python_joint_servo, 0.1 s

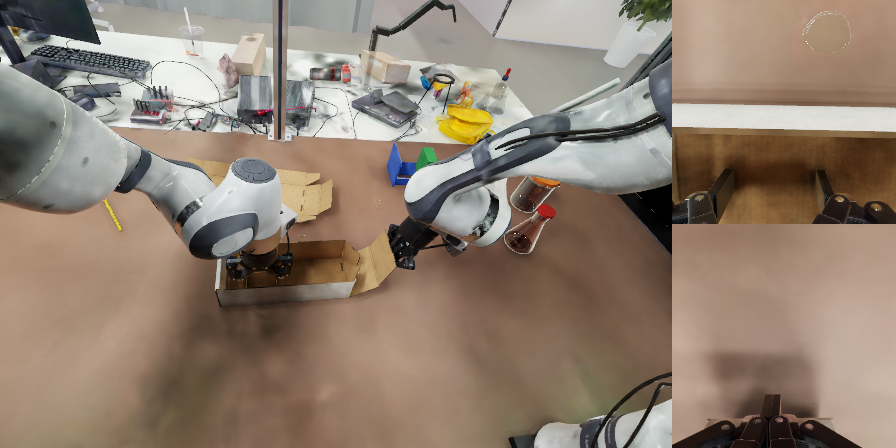R joints 19 17 11 -139 45 158 74, 423 -244 58, -4 35 -94, -100 -6 2, 1. L joints -46 38 -4 -108 6 146 -57, 405 50 9, -1 1 -100, 6 -100 -1, 70. Camera 3 2 717, 63 -16 -76, -9 -99 13
right.servo_j([0.330, 0.288, 0.198, -2.429, 0.789, 2.765, 1.283])
right.gripper.move(0.001)
left.servo_j([-0.802, 0.672, -0.077, -1.886, 0.105, 2.546, -1.003])
left.gripper.move(0.070)

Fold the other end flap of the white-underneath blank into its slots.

right.servo_j([0.301, 0.326, 0.229, -2.421, 0.863, 2.804, 1.199])
right.gripper.move(0.002)
left.servo_j([-0.812, 0.719, -0.069, -1.868, 0.113, 2.582, -1.015])
